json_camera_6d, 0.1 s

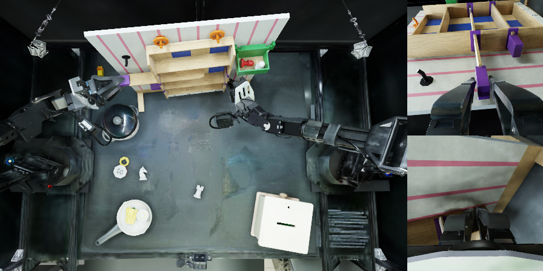R 79 -170 771, -53 -66 54, 25 49 84, 0. L -223 -147 655, 95 -31 9, -6 13 99, 13. Camera 855, 1 -11 -99
{"right": {"position": [0.079, -0.170, 0.771], "rotation": [0.812, -0.577, 0.094, 0.250, 0.488, 0.836], "gripper": 0.000}, "left": {"position": [-0.223, -0.147, 0.655], "rotation": [0.318, 0.942, -0.105, -0.057, 0.130, 0.990], "gripper": 0.013}}

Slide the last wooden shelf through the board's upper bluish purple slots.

{"right": {"position": [0.083, -0.167, 0.786], "rotation": [0.817, -0.572, 0.071, 0.277, 0.498, 0.822], "gripper": 0.000}, "left": {"position": [-0.202, -0.151, 0.655], "rotation": [0.311, 0.946, -0.096, -0.059, 0.120, 0.991], "gripper": 0.000}}
